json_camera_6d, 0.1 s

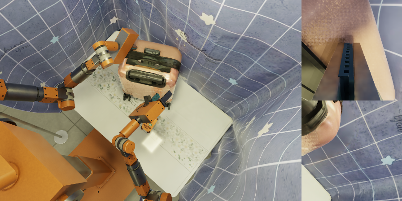R 53 -22 1057, 63 -63 44, 51 -9 -86, 88. L -82 -259 1146, 39 -19 90, 54 -74 -39, 0. Camera 1439, 0 -29 -96
{"right": {"position": [0.053, -0.022, 1.057], "rotation": [-0.583, -0.767, -0.266, 0.509, -0.091, -0.856], "gripper": 0.088}, "left": {"position": [-0.082, -0.259, 1.146], "rotation": [-0.743, -0.642, 0.190, 0.542, -0.744, -0.391], "gripper": 0.000}}

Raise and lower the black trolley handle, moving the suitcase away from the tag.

{"right": {"position": [0.000, -0.048, 1.077], "rotation": [-0.778, -0.622, -0.088, 0.300, -0.246, -0.922], "gripper": 0.088}, "left": {"position": [-0.082, -0.259, 1.146], "rotation": [-0.743, -0.642, 0.190, 0.542, -0.744, -0.391], "gripper": 0.000}}
